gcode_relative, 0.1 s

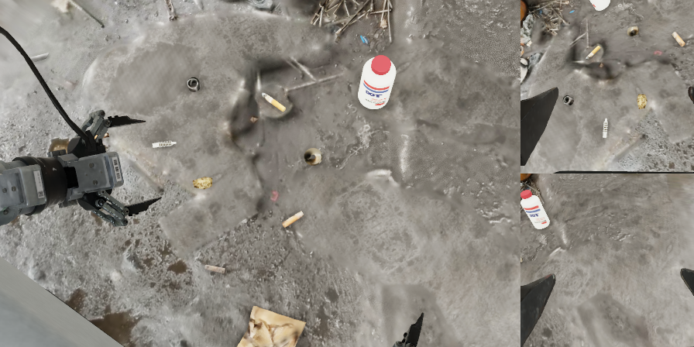R 300 -350 244, 80 12 -58, 14 -99 -1, 101. L 272 96 201, 69 -36 -63, -65 -69 -31, 101. Camera 129 -176 1115, 22 15 -96, 56 -83 0

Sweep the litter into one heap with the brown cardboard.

T1 G91 G1 X-0.1 Y1.2 Z-0.1
T2 G91 G1 X-4.7 Y-11.5 Z-6.4 A2.2 B0.5 C-3.4 S101.4
